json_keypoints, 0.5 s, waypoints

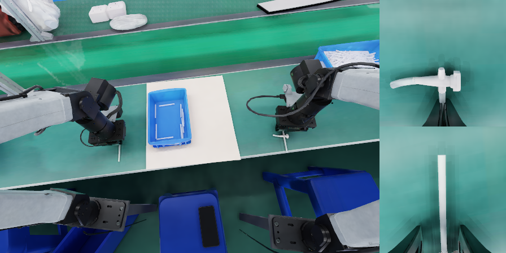R 309 -273 13, 0 0 -100, -1 -100 0, 33. L 221 282 13, -2 0 -100, 21 -98 0, 3. Camera 49 -4 556, 41 8 -91, 9 -100 -5
{"right": {"points": [308.7, -273.8, 133.1, 309.0, -247.0, 13.2, 308.5, -299.7, 13.0]}, "left": {"points": [222.9, 282.1, 133.1, 223.1, 270.1, 13.1, 218.2, 293.0, 13.1]}}

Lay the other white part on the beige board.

{"right": {"points": [306.4, -274.3, 130.8, 304.3, -264.2, 10.9, 304.1, -284.2, 10.8]}, "left": {"points": [224.3, 283.0, 161.8, 224.0, 273.0, 41.8, 219.5, 292.5, 41.8]}}
